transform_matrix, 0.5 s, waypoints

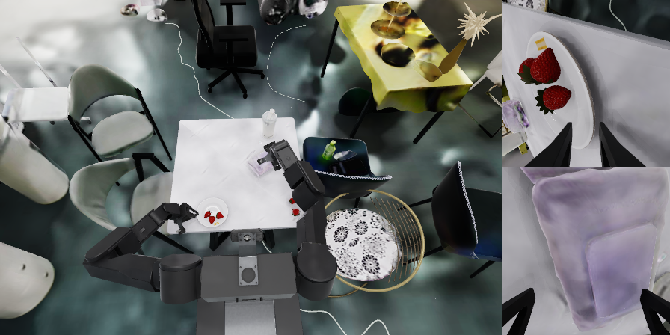R 650 -153 68, 31 13 -94, 86 39 33, 98. L 366 249 29, 15 -71 -69, -13 68 -72, 24. Camera -149 2 1307, 52 -3 -85, -4 -100 1
right matrix: -0.415 0.857 0.306 0.650 0.910 0.393 0.134 -0.153 -0.005 0.334 -0.943 0.068; gripper: 0.098
left matrix: -0.980 -0.133 0.146 0.366 -0.197 0.680 -0.706 0.249 -0.005 -0.721 -0.693 0.029; gripper: 0.024

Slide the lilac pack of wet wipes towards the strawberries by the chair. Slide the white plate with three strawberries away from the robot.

right matrix: -0.423 0.859 0.288 0.644 0.906 0.402 0.132 -0.147 -0.003 0.317 -0.948 0.042; gripper: 0.100
left matrix: -0.980 -0.136 0.142 0.366 -0.197 0.679 -0.707 0.235 -0.001 -0.721 -0.693 0.022; gripper: 0.019
